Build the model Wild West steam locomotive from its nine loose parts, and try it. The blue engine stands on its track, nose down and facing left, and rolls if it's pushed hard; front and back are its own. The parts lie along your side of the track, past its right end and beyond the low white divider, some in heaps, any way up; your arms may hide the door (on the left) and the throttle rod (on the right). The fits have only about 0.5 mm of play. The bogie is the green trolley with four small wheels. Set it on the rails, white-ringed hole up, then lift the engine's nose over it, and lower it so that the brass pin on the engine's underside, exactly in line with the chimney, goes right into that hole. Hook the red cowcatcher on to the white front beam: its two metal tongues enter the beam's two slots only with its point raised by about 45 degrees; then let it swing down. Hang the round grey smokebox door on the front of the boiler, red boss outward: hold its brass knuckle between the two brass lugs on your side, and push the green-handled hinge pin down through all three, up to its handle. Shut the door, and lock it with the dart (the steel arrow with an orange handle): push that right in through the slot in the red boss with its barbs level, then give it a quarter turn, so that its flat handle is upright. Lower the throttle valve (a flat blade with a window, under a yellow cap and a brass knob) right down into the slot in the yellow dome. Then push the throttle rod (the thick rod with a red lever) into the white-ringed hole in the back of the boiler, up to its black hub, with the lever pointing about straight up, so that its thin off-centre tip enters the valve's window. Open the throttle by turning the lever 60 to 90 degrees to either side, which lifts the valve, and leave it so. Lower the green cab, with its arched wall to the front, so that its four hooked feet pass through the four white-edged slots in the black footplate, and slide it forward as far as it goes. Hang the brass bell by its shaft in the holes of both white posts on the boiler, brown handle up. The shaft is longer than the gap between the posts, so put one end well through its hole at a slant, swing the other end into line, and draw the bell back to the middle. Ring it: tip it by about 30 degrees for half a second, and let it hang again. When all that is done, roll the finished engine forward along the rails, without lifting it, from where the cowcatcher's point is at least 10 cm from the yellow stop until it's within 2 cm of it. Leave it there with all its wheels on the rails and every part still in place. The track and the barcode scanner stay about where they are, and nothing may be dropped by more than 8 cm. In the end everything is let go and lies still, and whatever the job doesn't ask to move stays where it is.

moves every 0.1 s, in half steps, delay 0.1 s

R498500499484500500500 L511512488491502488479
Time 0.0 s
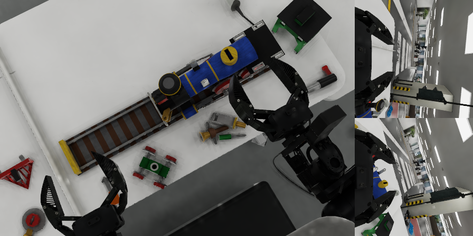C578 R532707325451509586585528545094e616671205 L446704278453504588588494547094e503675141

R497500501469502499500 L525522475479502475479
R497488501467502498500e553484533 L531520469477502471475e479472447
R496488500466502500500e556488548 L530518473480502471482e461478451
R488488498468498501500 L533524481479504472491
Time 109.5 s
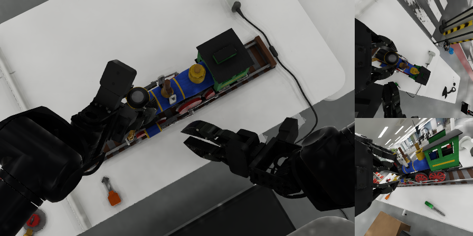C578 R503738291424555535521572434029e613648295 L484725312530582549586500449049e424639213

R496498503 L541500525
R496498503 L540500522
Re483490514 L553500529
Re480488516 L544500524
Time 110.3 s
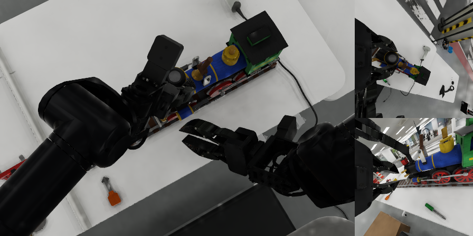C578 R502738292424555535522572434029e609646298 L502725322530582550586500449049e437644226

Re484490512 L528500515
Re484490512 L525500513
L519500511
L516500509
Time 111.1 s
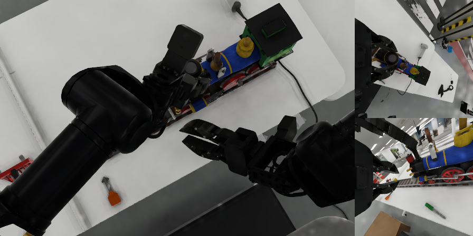C578 R502738292424555535522572434029e607645299 L509725326530582550586500449049e443645231

Re489494508 L511500506
Re489494508 L505500503
hold
hold
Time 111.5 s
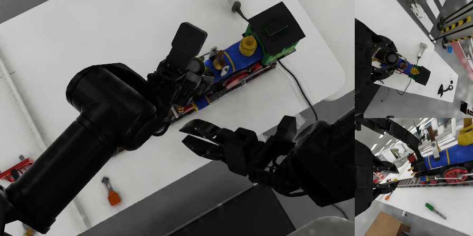C578 R502738292424554535521572434029e606644300 L510725327530582550586500449049e444645232

hold
hold
hold
hold
hold
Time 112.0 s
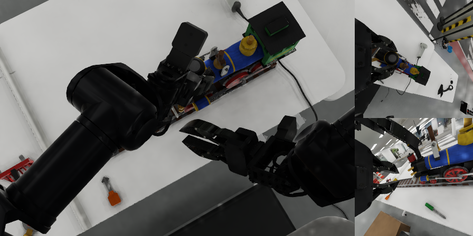C578 R502738292424555535522572434029e606644300 L510725327530582550586500449049e444645232

hold
L500500500500500500514
L500500500500500500510
L500500500500500500508
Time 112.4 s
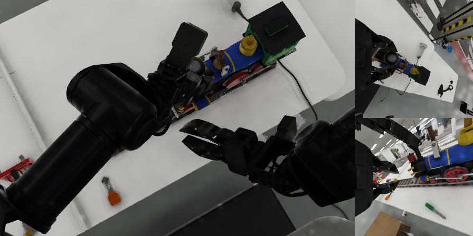C578 R502738292424555535521572434029e606644300 L511724327530581550586500449055e444645232

L499504497
L499504497
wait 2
L493484487
L486466479
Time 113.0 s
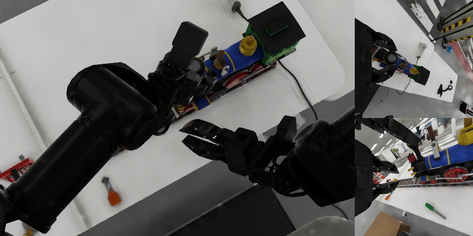C578 R502738292424555535521572434029e606644300 L511724326530582549586499449057e443645231

L479450475504490502500
L477444471507482504500
L469472460506482501500
L455500457507482499500
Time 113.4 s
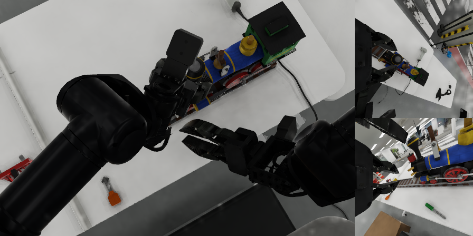C578 R502738292424555535521572434029e606644300 L505715320522581555591503458057e437646224

L452514458504484500500
L457518458503488499494
L452522463505488498494
L444528460504486500495e476526430
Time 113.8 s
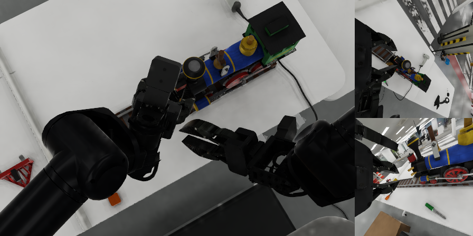C578 R502738292424555535521572434029e606644300 L493719312516578560595505469054e431650213

L472518471503492499500e490520456
L473516474503492499494
L457518470504488500495
L443530458504486500500
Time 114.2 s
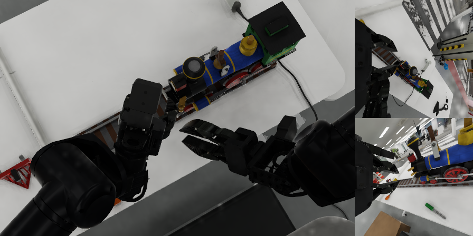C578 R502738292424555535521572434029e606644300 L484724306510577563597506477049e427653203

L471518470503494499500
L473520470501494498494
L460520469505490498494
L444532456504486500500
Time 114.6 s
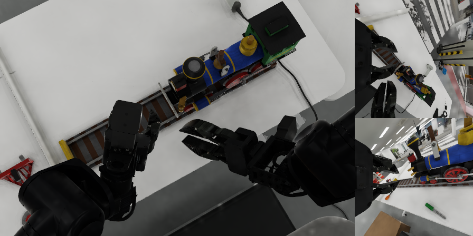C578 R502738292424555535521572434029e606644300 L475728300505574567599507484044e424654193

L472520469500492500500
L473520470500492500495
L457520470504490500495
L444532456504488500500
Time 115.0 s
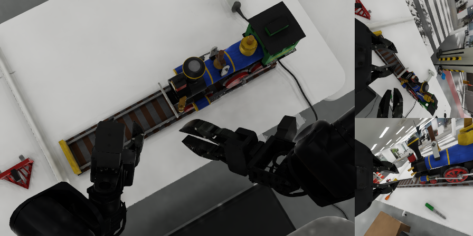C578 R502738292424555535521572434029e606644300 L467732294500573568599508492039e423653184

L471520470503492499500e501504460
L473520470501492498494e503504461
L457518470505490498495
L443530458504486500500
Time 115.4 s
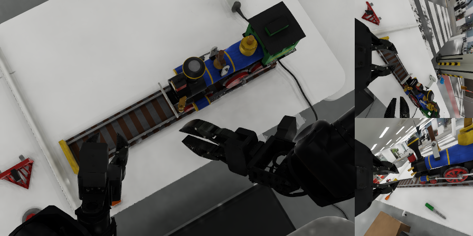C578 R502738292424555535521572434029e606644300 L459736288495571571600507499035e422653175

L466522470500492500500
L469522469500492500494
L454522468504488500495
L442534455504486502500
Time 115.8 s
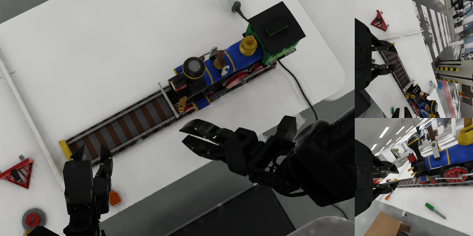C578 R502738292424555535521572434029e606644300 L450740282489569572599508508030e422652169

L468522471502492501500
L468522471503492499500
L453522470505488498500
L438534455502486501500
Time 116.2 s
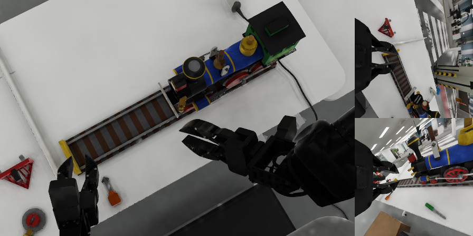C578 R502738292424555535521572434029e606644300 L441745276484566573598507516029e423651164

L464520474502492501500
L463520475504490500500
L449520477509486500500
L439530467509482500500
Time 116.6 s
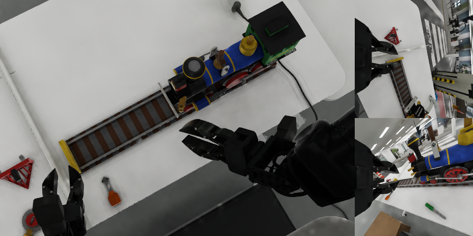C578 R502738292424555535521572434029e606644300 L431749270477563574597507525029e424652160

L461518479504490500500e514512483
L462518482507488499500e517518486
L446516487514482499500
L443526478511482501500
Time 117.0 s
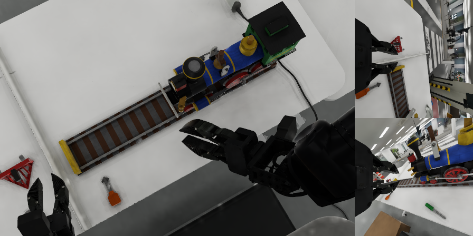C578 R502738292424555535521572434029e606644300 L421753267469558575593504535029e427655158

L462516486506488501500
L471510491505490498500
L469508494507490499500
L472510494506492501500
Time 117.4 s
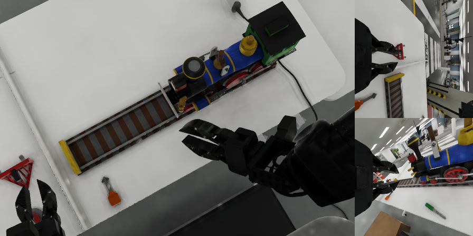C578 R502738292424555535521572434029e606644300 L414756264462554575590502544029e430658157

L478508495504494500500
L481506494504494500500
L484504496504494500500
L488504498504496500500
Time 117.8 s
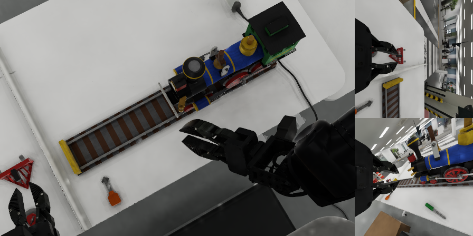C578 R502738292424555535521572434029e606644300 L410757263458552575588501548029e431660158

L487502500504496500500
L486504497503496499500
L489504499
L493500501
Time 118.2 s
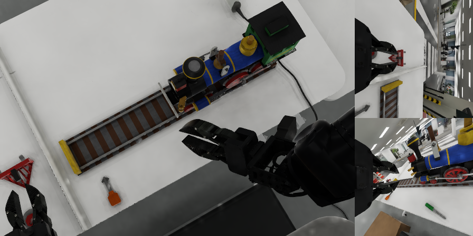C578 R502738292424555535521572434029e606644300 L407758262457550575587500550029e433662158

hold
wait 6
L491510516502496501500
L485520528
L487518532500498500500
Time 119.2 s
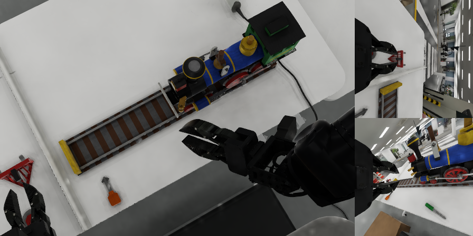C578 R502738292424555535521572434029e606644300 L406760265456550575586499551029e434664160

L485512519
L488508518
L490510515
L490508515
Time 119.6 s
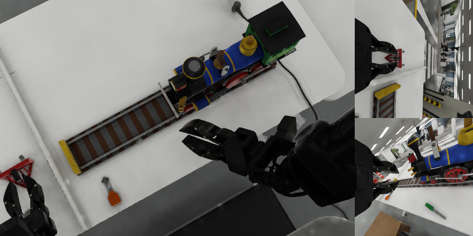C578 R502738292424555535521572434029e606644300 L404763269456550574586500551029e436667164

L493506510
L493506510
L493506510
L492506511
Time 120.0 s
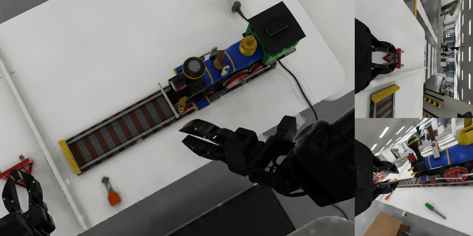C578 R502738292424555535521572434029e606644300 L403764271455550574586500552029e437668166

L492506511
L496504507500498500472
L498502504500498500472
L500500500500498500480
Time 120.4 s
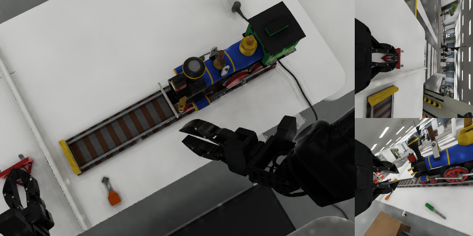C578 R502738292424555535521572434029e606644300 L402765272455550574585500552012e437669168

L498500499499500502490
L500500500499500502490
L500500500500500500489
hold
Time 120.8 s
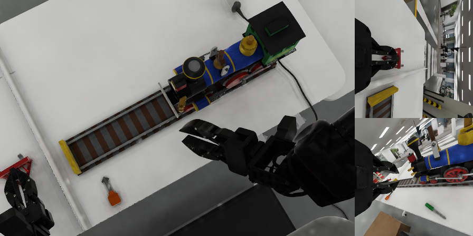C578 R502738292424555535521572434029e606644300 L402765272455550574585500552012e436668167

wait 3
L503470499
L506438497497502501490
L527412492492506502490
L553400490489512503490
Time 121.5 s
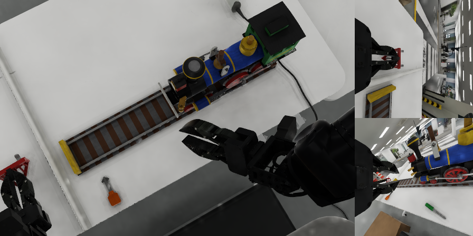C578 R502738292424555535521572434029e606644300 L403755270454552572586504552012e431661163

L570424509487522502490
L570454522483530502490
L542474518490518501490
L532486524492520502490
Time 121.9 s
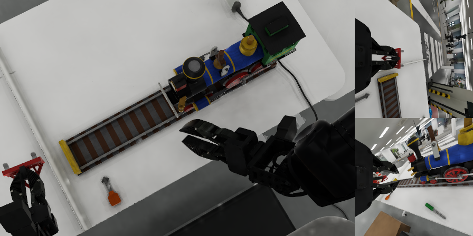C578 R502738292424555535521572434029e606644300 L415744272465558573592509537012e423651159

L548506529482530504490
L550498538482532504490
L552494542484532505490
L555498541484532505490e499508531
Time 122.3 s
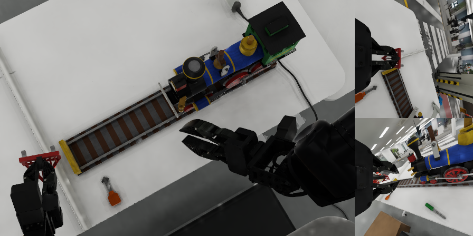C578 R502738292424555535521572434029e606644300 L425746277479568570598516514012e422649164

L557498542485532503490e501512537
L552496542485532503490
L550496543484534505490
L552498542484532505490
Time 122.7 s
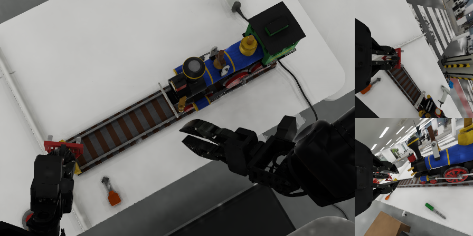C578 R502738292424555535521572434029e606644300 L437747284495577563597518486012e421651173

L550500541482532504490
L551502539482532504490
L546500541484532505490
L550502538484532505490
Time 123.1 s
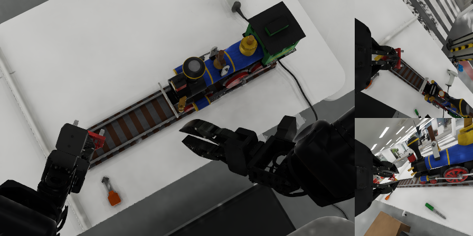C578 R502738292424555535521572434029e606644300 L449748292507585552590516461012e422651188

L548502537483532507490
L551502537481532506490
L548502537481532506490
L547504539483532507490
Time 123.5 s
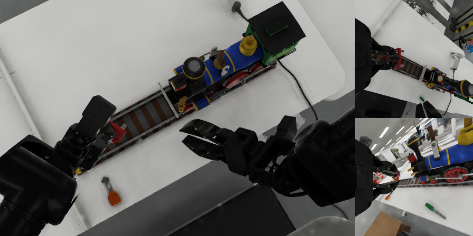C578 R502738292424555535521572434029e606644300 L460749299515592537578512438012e427650206

L546504536483532507490e542486586
L549506536481532506490
L550506534482530504490
L528504524491518504490
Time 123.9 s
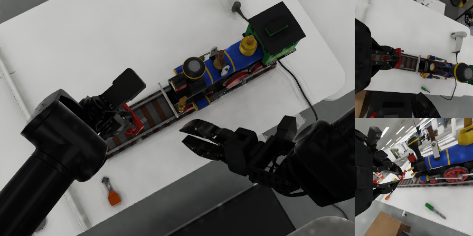C578 R502738292424555535521572434029e606644300 L473750306520596519560504420012e435647222

L519504515496510503490
L527506508496510498490
L535504510497510496490
L523504508498506499490
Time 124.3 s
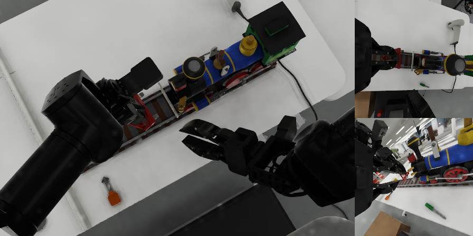C578 R502738292424555535521572434029e606644300 L478751308522596515554501416012e441646229

L517504507497504501490
L517502507
L515502506500504500490
L513502505
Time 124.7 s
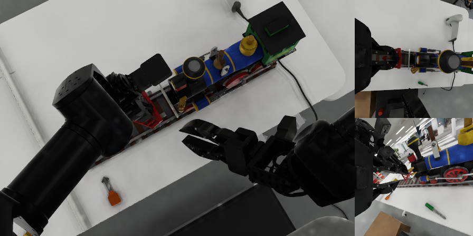C578 R502738292424555535521572434029e606644300 L482751309522597514551501414012e444646232

L513502505498504499490
L516502504
L507500504e507510499
hold
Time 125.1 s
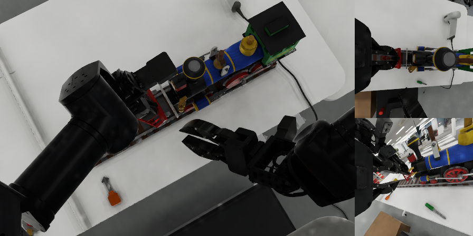C578 R502738292424555535521572434029e606644300 L483751310522597513549501413012e446646233

L506502497
L504502497
hold
hold
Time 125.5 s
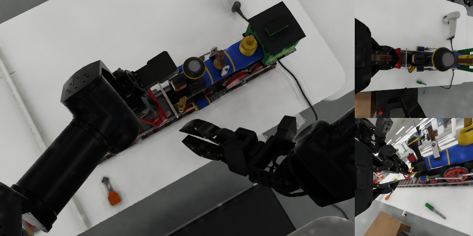C578 R502738292424555535521572434029e606644300 L484751310523597513550500413012e446647233

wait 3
L504504502501502498490
L509508505
L508508502500502500490
L510504503
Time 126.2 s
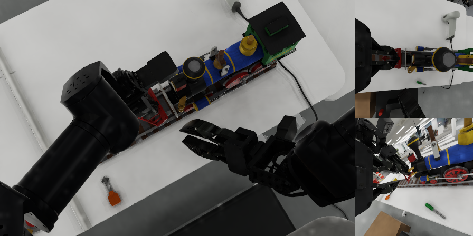C578 R502738292424555535521572434029e606644300 L485752311523596513549500413012e447648233

L506504501
L506502501
L507502504
L511500506
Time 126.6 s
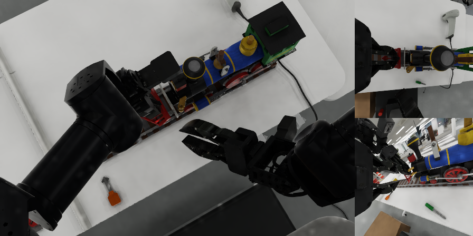C578 R502738292424555535521572434029e606644300 L486753311523596513549500413012e448648233

L513500505
L511500504
L509502505502502496490
L511502506504502493490
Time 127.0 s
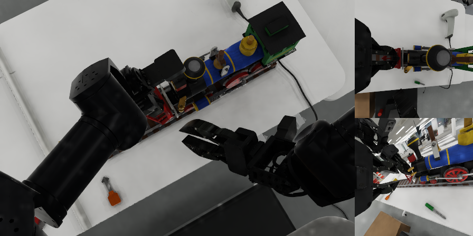C578 R502738292424555535521572434029e606644300 L488753312524596513548500412012e449648233

L505504503508500486490
L502504501511500481490
L501504498511500479490
L503504499511500479490e478528461
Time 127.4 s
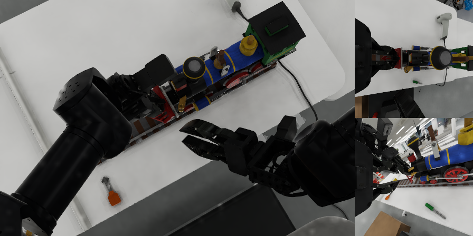C578 R502738292424555535521572434029e606644300 L488754313535592519548500412012e445651228

L503506499511498479490e486528463
L504506500511498479490
L502506501511500479490
L500506500511500479490
